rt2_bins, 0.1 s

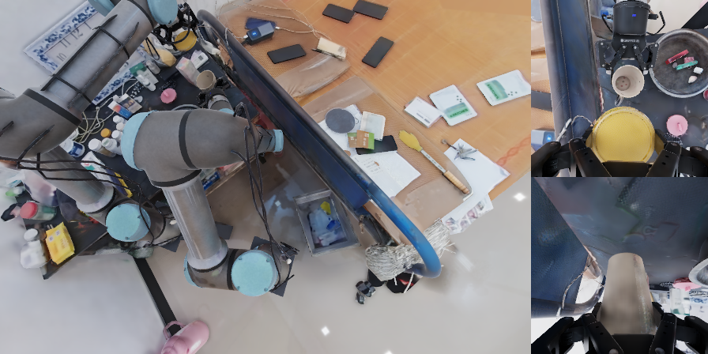R 583 208 110, 63 66 -41, -76 64 -11, 73. L 647 263 252, 0 0 -100, -73 68 0, 82. Camera 137 -345 909, 18 25 -95, 32 -93 -19

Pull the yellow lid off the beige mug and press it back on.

0 128 128 124 127 128 127 157 128 128 128 128 128 128 134
